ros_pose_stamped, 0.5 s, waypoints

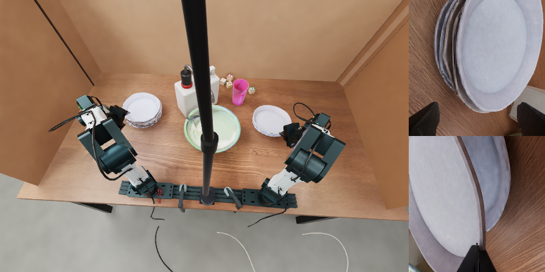R 308 -345 86, 54 31 -78, -73 -29 -62, 3. L 303 414 133, 62 -18 -77, 68 -38 63, 63. Camera -187 6 878, 49 3 -87, 7 -100 1
right_pose: {position: {x: 0.3078, y: -0.3450, z: 0.0860}, orientation: {x: -0.788, y: 0.519, z: -0.149, w: 0.296}}
right_gripper: {position: 0.0025}
left_pose: {position: {x: 0.3028, y: 0.4140, z: 0.1327}, orientation: {x: 0.797, y: 0.497, z: 0.227, w: 0.256}}
left_gripper: {position: 0.0632}

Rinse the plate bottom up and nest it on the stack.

right_pose: {position: {x: 0.2900, y: -0.2285, z: 0.1604}, orientation: {x: -0.803, y: 0.450, z: -0.162, w: 0.357}}
right_gripper: {position: 0.0000}
left_pose: {position: {x: 0.2578, y: 0.2848, z: 0.1713}, orientation: {x: 0.814, y: 0.484, z: 0.229, w: 0.224}}
left_gripper: {position: 0.0636}
